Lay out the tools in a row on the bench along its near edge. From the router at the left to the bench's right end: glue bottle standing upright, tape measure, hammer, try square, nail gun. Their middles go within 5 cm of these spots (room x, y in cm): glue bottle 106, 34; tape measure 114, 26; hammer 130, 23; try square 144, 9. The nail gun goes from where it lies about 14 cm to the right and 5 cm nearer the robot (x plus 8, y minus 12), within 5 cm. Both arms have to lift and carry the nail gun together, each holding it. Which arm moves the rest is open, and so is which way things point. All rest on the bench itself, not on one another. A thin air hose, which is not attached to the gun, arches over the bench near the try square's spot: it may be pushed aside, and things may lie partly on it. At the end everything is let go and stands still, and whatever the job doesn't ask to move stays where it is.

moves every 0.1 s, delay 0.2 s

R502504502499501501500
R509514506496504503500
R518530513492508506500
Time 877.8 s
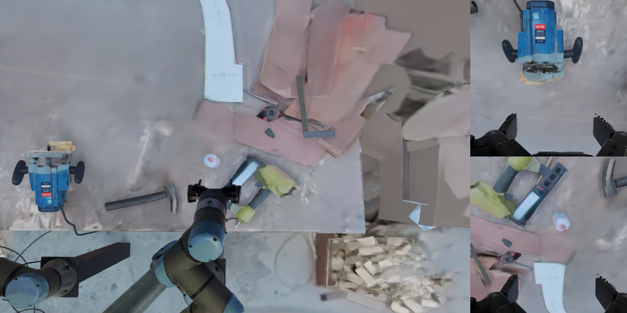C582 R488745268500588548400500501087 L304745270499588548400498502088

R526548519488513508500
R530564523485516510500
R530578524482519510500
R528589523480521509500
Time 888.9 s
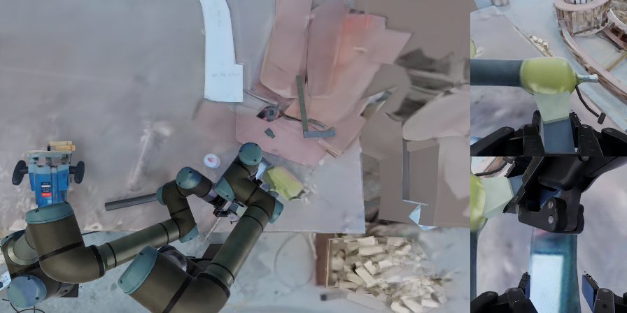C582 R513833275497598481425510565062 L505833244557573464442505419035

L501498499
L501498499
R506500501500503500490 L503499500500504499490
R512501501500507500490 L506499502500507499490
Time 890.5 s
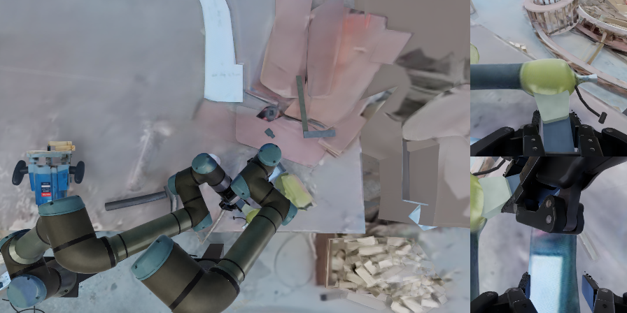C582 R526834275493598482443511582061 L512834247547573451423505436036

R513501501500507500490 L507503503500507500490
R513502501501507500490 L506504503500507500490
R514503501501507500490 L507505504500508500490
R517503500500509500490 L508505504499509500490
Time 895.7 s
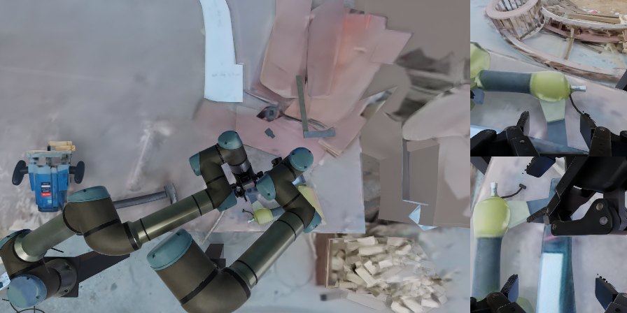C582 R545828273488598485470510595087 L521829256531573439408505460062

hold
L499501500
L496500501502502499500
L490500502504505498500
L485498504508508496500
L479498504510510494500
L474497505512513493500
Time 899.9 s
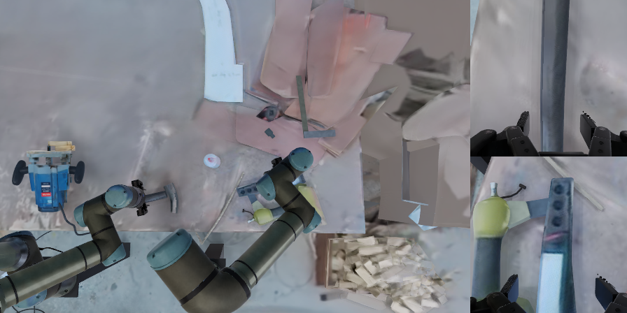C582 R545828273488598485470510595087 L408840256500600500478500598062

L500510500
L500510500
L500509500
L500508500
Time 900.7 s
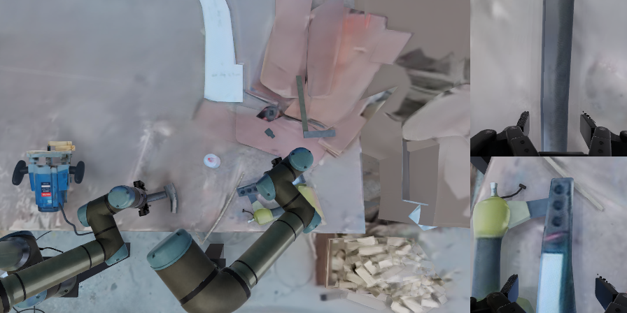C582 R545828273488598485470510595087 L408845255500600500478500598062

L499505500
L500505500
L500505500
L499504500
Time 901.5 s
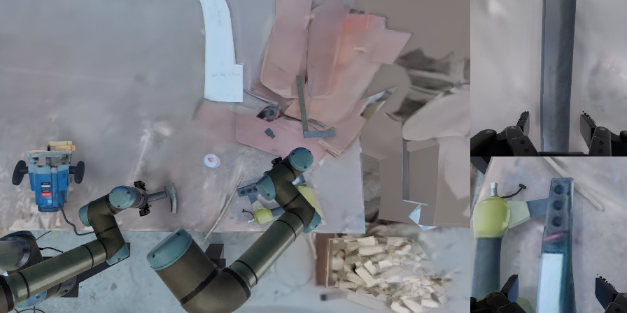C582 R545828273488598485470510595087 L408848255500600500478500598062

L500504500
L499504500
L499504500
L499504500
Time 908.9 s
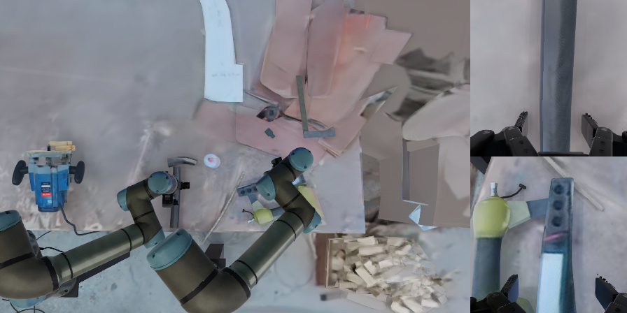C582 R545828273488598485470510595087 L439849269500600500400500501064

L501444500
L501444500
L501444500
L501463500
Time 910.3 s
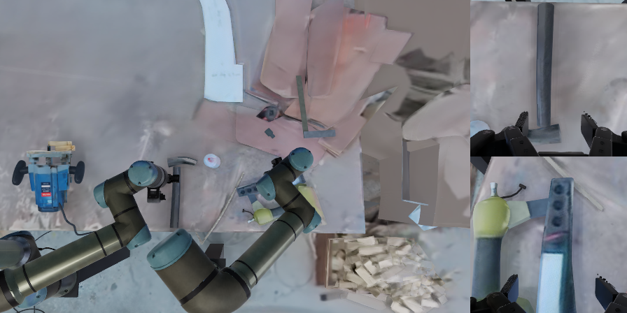C582 R545828273488598485470510595087 L434812273500600500400500501064

L505499503
L520498511
L540498522
L558499531
L567502536
L569506538
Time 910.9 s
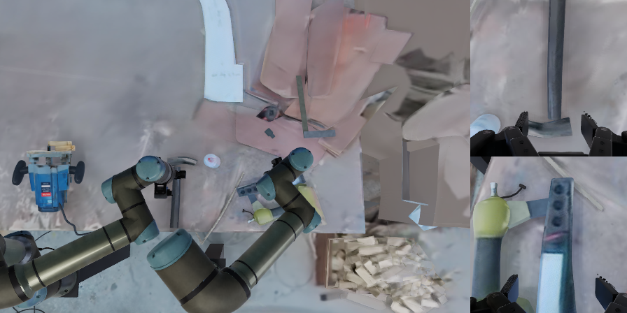C582 R545828273488598485470510595087 L443811278501600500400501501064

L565511536
L556514532
L543514524
L527511515
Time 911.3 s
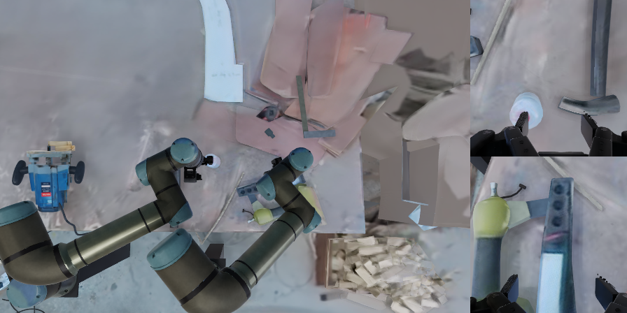C582 R545828273488598485470510595087 L467813291501600500400501501064

L511506506
L502503501
hold
hold
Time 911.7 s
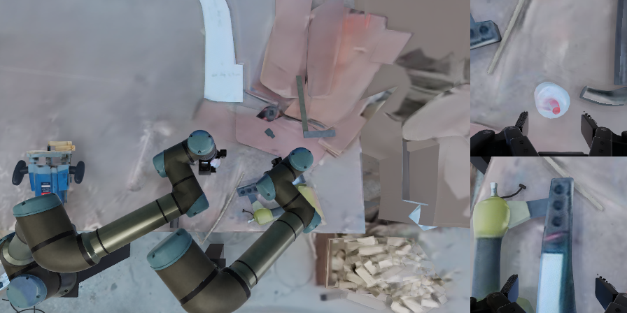C582 R545828273488598485470510595087 L476816296500600500400500501064

hold
L500505499499501501524
L500509498499504500524
L501512498500506500523
L501511498500507500509
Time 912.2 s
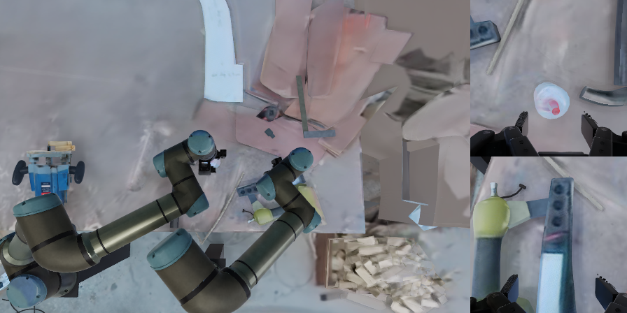C582 R545828273488598485470510595087 L476817296500600500400500502071

L501509498500506500500
L501511496500506500500
L501510497500505500500
L501509498500503500500
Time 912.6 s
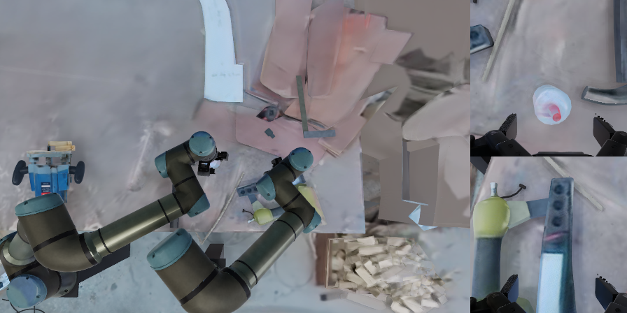C582 R545828273488598485470510595087 L476821296500600500400500510088

L501509500
L500512500
L500513500
L500512500
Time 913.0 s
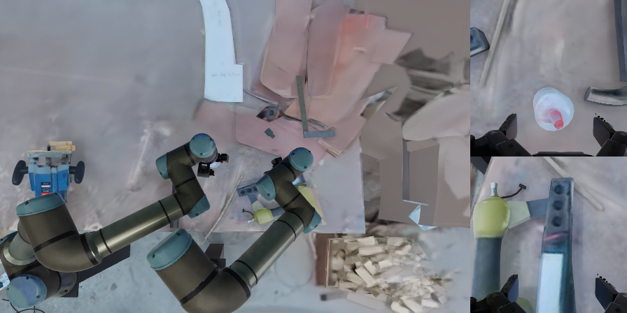C582 R545828273488598485470510595087 L477824295500600500401500513088

L500512500
L500512500
L500510499
L500509500
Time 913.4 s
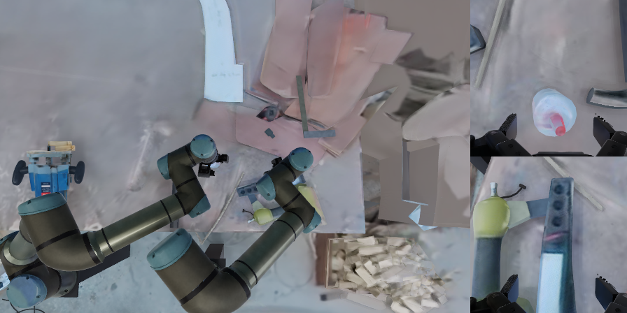C582 R545828273488598485470510595087 L477828295500600500401500513088

L500508500
L500509500
L500508499
L500507499
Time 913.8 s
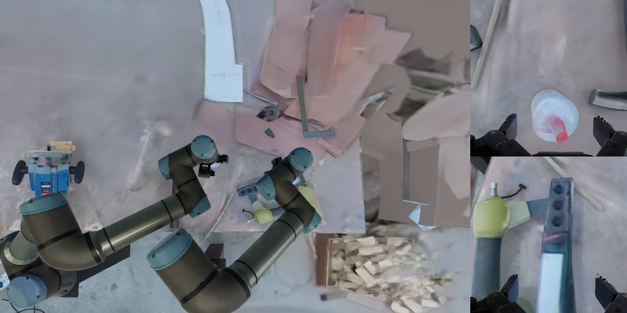C582 R545828273488598485470510595087 L477831295500600500401500513088

L500506500
L500506500
L500506500
L500506499
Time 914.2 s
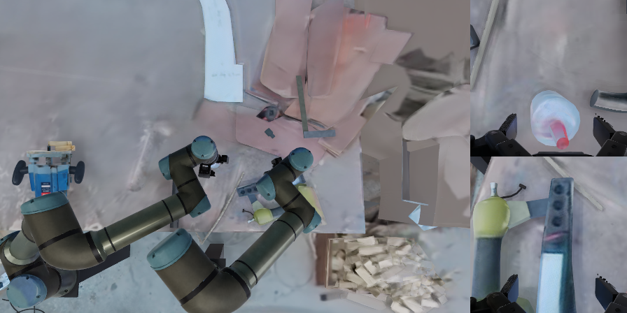C582 R545828273488598485470510595087 L477833295500600500401500513088

L500505500
L500505500
L500504500
L500504500
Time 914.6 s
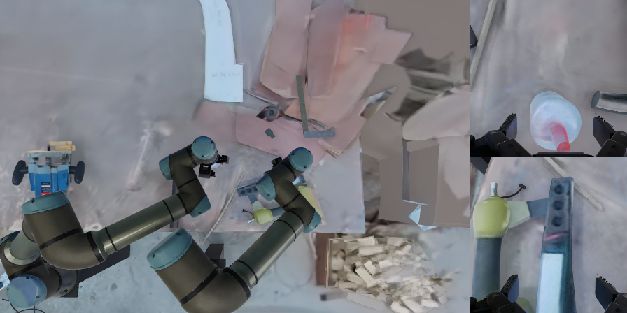C582 R545828273488598485470510595087 L477834295500600500401500513088

L500504499
L500504500
L500504500
L500504500
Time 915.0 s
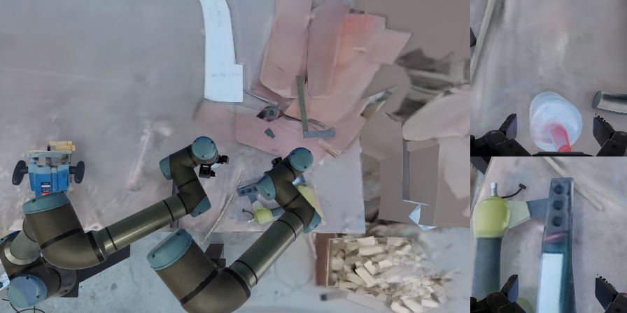C582 R545828273488598485470510595087 L477835295500600500401500513088

L500504500
L500504499
L500504499
L500503499
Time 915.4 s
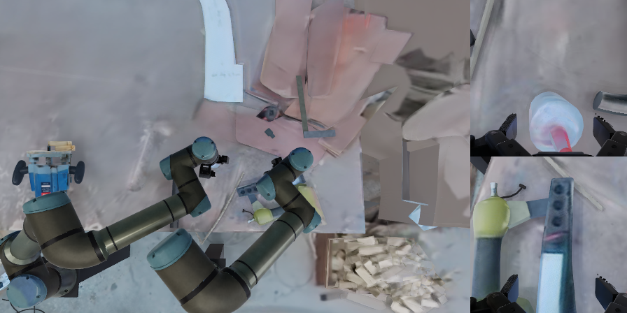C582 R545828273488598485470510595087 L477836295500600500401500513088

L500502500
hold
hold
hold
hold
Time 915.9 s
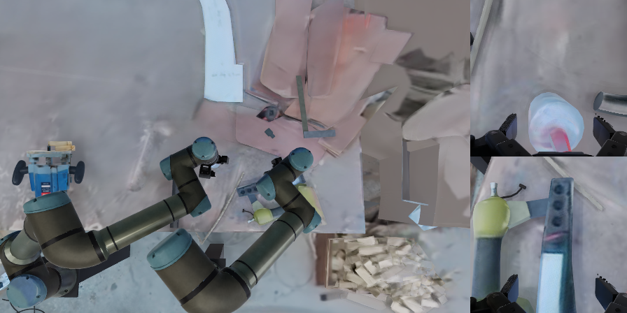C582 R545828273488598485470510595087 L477837295500600500401500513088

hold
L500500500500500500460
L500500500500500500460
L500499500500500500460
L500499500500500500460
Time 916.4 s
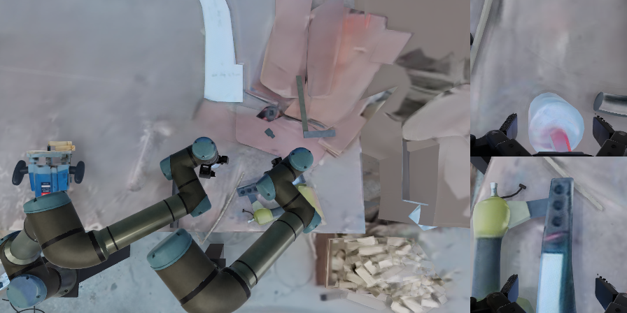C582 R545828273488598485470510595087 L477837295500600500401500513078

L500499500500500500460
L500498500500500500460
L500477500500500500460
L500456500
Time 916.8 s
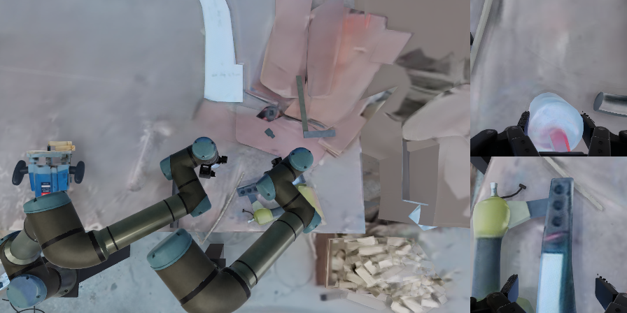C582 R545828273488598485470510595087 L477837295500600500401500513061

L501459500
L501479500
L500497500
hold
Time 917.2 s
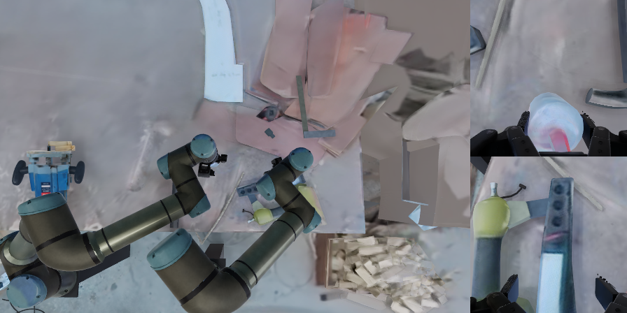C582 R545828273488598485470510595087 L477827295500600499401500513061

hold
hold
hold
hold
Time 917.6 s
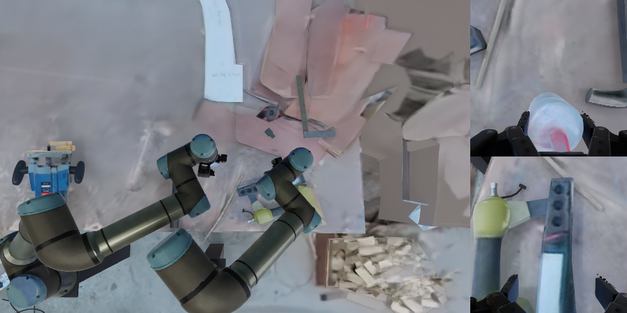C582 R545828273488598485470510595087 L477826295500600500401500513061

L498499500
L491498499
L481495497
L469492494500499500490
L460490492
L450490488500498500490
L441491485500498500490
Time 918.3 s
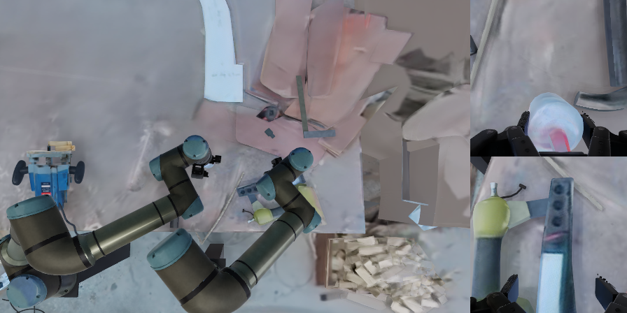C582 R545828273488598485470510595087 L469824293500600499401500513060

L433492481500497500490
L426494478500497500490
L421497474500497500490
L417501470500497500490
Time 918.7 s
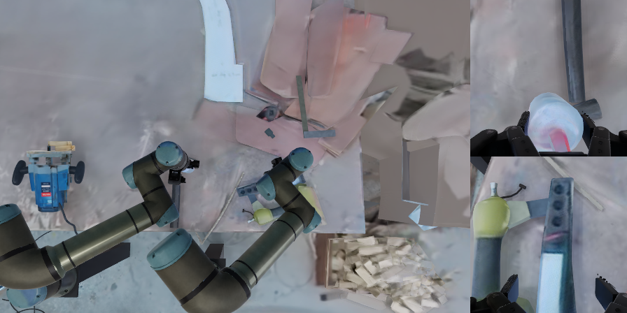C582 R545828273488598485470510595087 L448821287500600499401500510060

L415505467501497500490
L414509465501497500490
L416513463500497500490
L420516463
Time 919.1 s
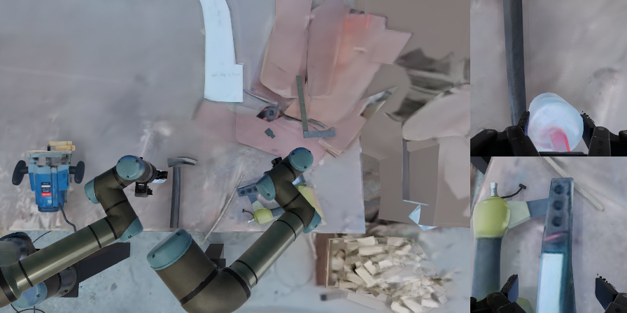C582 R545828273488598485470510595087 L418822276500600500400500506060

L425518463500498500490
L432518466500498500490
L441517470
L453516475500498500490
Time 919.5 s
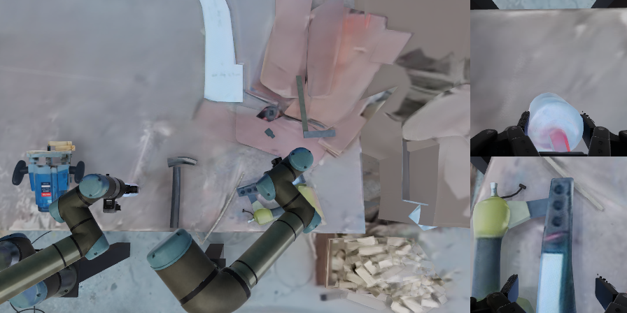C582 R545828273488598485470510595087 L390827262500600500400500504060

L465513481
L478509488
L490503495
L497501499
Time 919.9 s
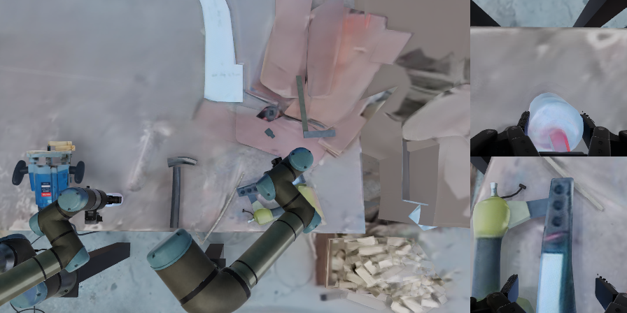C582 R545828273488598485470510595087 L373833254500600500400500501060

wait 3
L500502500
L500503500
L500504500
L500504500
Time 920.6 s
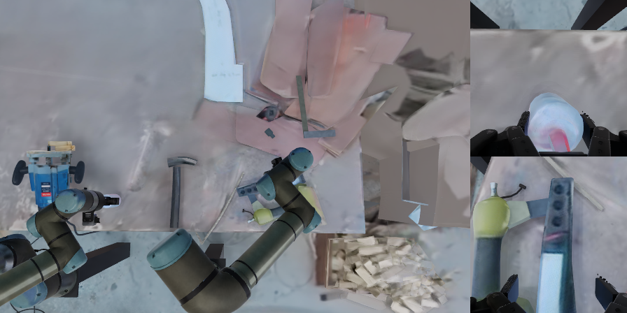C582 R545828273488598485470510595087 L372833253500600500400500501060

L500504500
L500503500
L499503500
L500503500
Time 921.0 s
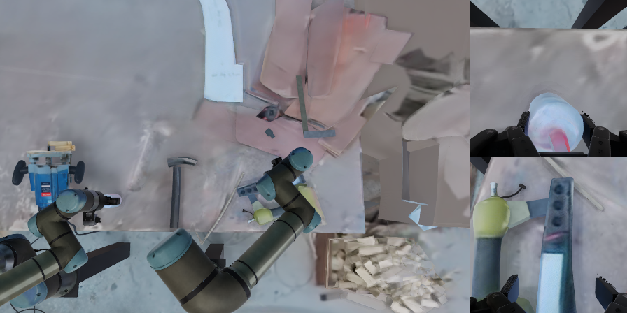C582 R545828273488598485470510595087 L372834253500600500400500501060

L500504500
L500504499
L499503499
L499503499
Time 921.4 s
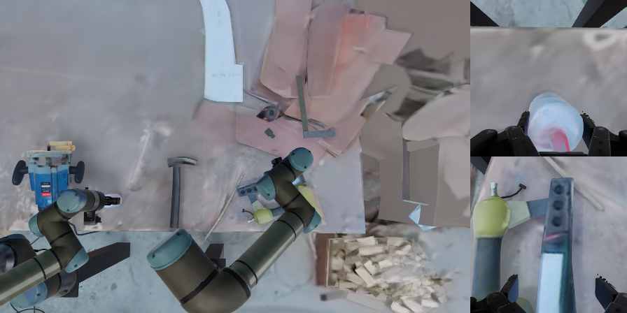C582 R545828273488598485470510595087 L372835253500600500400500501060

L500503500
L500503500
hold
hold
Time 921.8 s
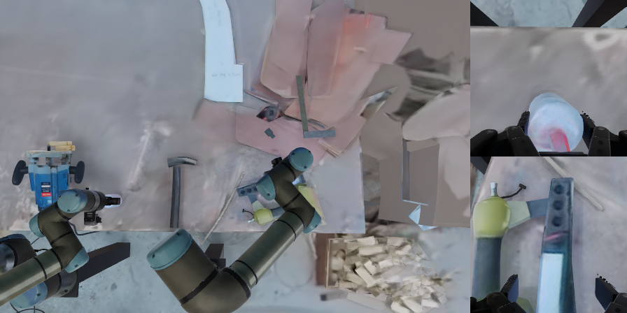C582 R545828273488598485470510595087 L372836253500600500400500502060

hold
hold
L500500500500499500527
L500500500500499500527
L500499500500500500527
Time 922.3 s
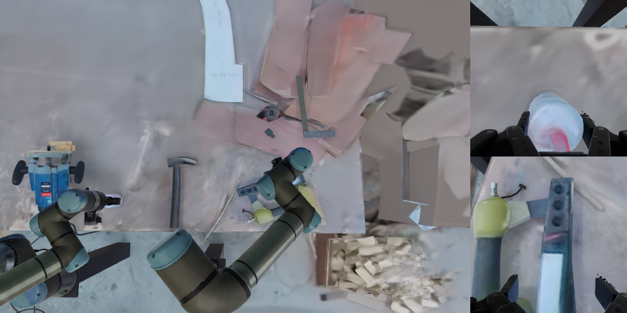C582 R545828273488598485470510595087 L372837253500600500400500501060

L500499500500500500521
L500476500500500500507
L500454500
L496437503
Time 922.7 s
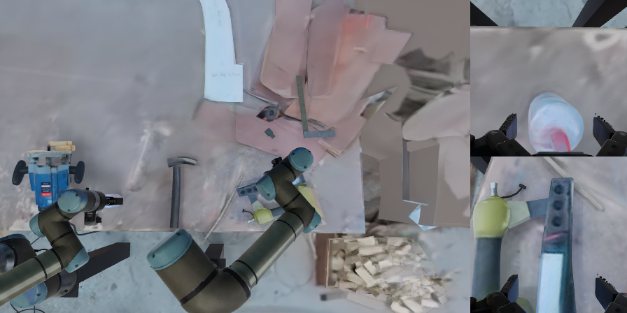C582 R545828273488598485470510595087 L372836253500600500400500501087

L490440506
L476446513
L466452518
L459457521
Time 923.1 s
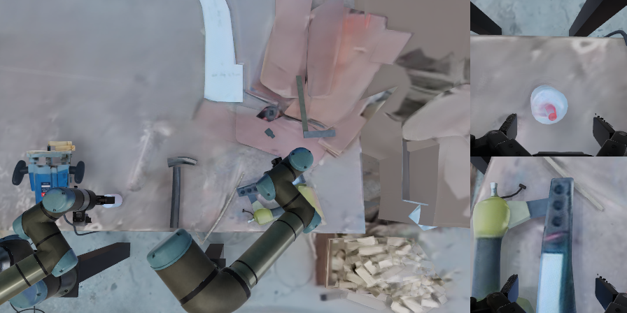C582 R545828273488598485470510595087 L369816254500600500400500501087

L459457521
L459457521
L459457521
L474472514
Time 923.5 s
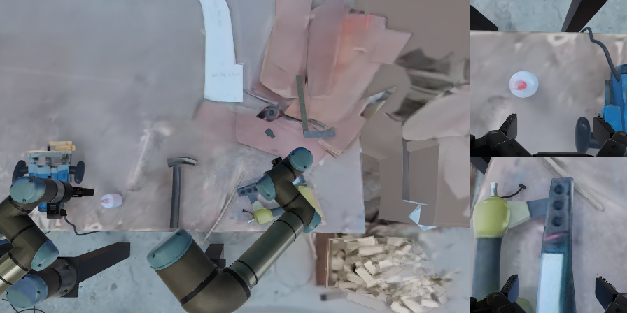C582 R545828273488598485470510595087 L355801261500600500400500501087

L489487506
hold
hold
hold
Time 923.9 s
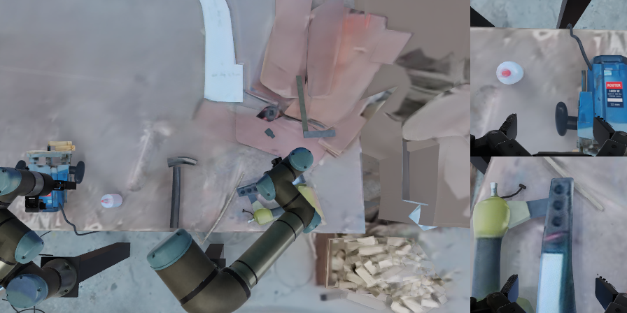C582 R545828273488598485470510595087 L347792266500600500400500501087

R504499504
R513497514501501500500
R526494529502503500500
R537493544503505500500
R546493555503507500500
R551495562503507500500
R552497564504508500500
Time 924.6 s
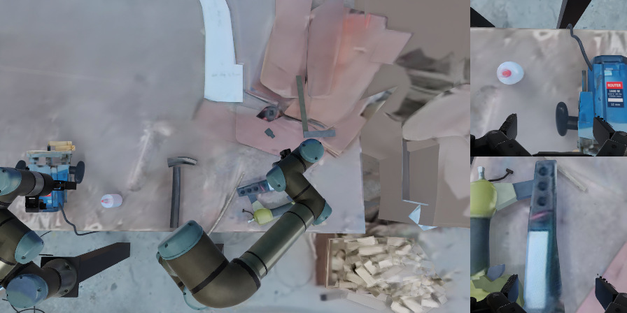C582 R555825284488599488474508596087 L347792266500600500400500501087

R550499564504507500500
R546502560504508501500
R541504554503507501500
R533506545503506501500
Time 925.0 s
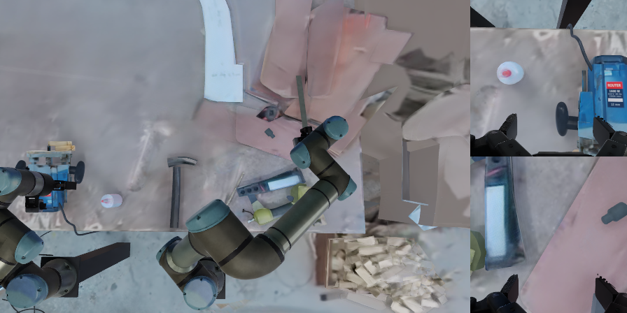C582 R573824306487599494483503598087 L347792266500600500400500501087

R524506534502504500500
R514505522
R506503510
R501501503
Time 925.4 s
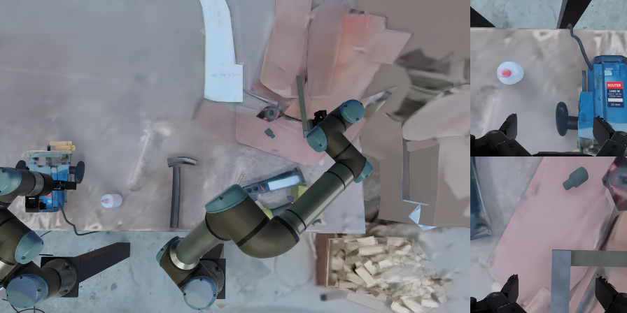C582 R584826322486599499490500599087 L347792266500600500400500501087

hold
hold
hold
R499504498500501500460
R499507496499501500460
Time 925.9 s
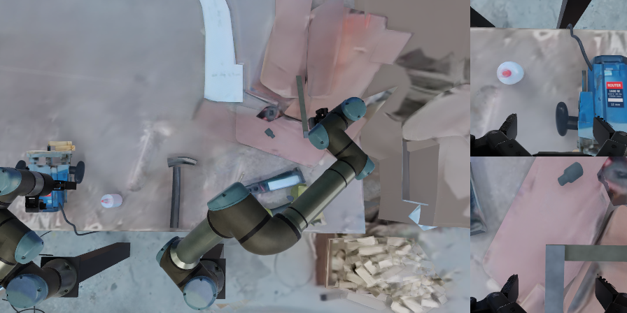C582 R585826323486599499490500599087 L347792266500600500400500501087

R499507496499500500460
R500505498500500499473
R499507499500500500490
R500508500
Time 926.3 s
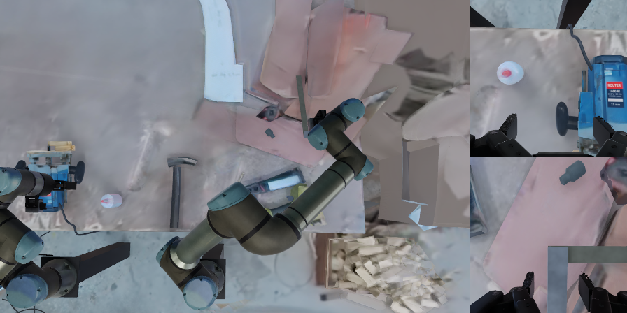C582 R585828322486599498490501600051 L347792266500600500400500501087

R501505500
R500507500
R500507500
R500507500
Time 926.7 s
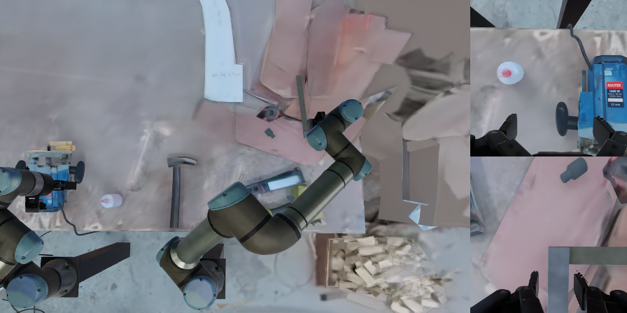C582 R585830322486599498491501600044 L347792266500600500400500501087

R500506500
R499505500
R500505500
R500505500
